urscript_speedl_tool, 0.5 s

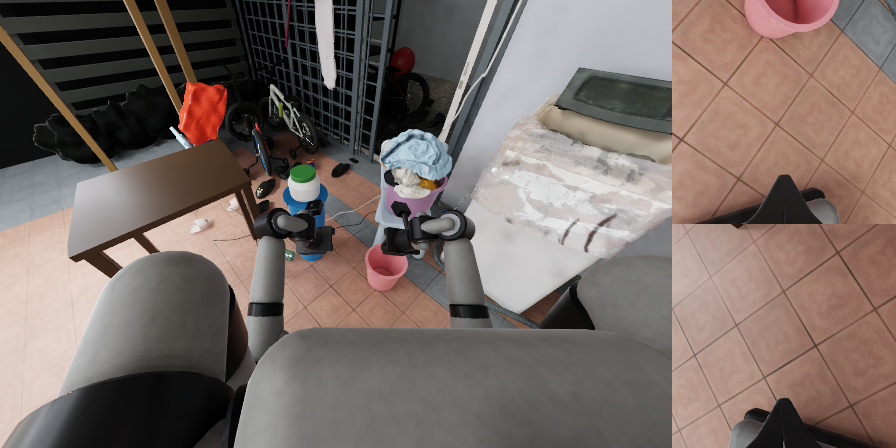R 141 527 407, -40 82 40, 91 36 18, 0. L -21 525 409, 41 82 40, 91 -36 -19, 0. Base. Camera 1246, 0 73 69, 100 0 0

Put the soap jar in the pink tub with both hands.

speedl(in_tool([0.000, 0.000, 0.000, 0.00, 0.00, 0.00]), a=5) # right
rq_move(255) # right
speedl(in_tool([0.000, 0.000, 0.000, 0.00, 0.00, 0.00]), a=5) # left
rq_move(255) # left
set_base([0.049, 0.007, 0.018])
